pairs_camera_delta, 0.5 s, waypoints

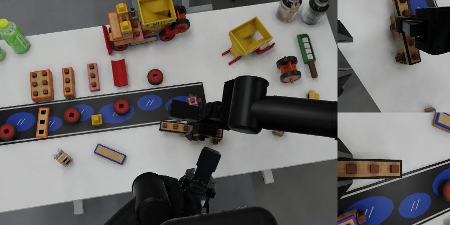R 68 50 1101, -34 22 91, 14 -95 29, 31. L 89 181 1028, 19 -17 97, 93 36 -12, 41. Camera 1113, 0 -31 -95

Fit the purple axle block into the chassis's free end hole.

R: position x=-2 y=-1 z=+2 rotation rx=-0.1 ry=-0.3 rz=+0.1 grip=-31 | L: position x=+0 y=+0 z=+0 grip=+1
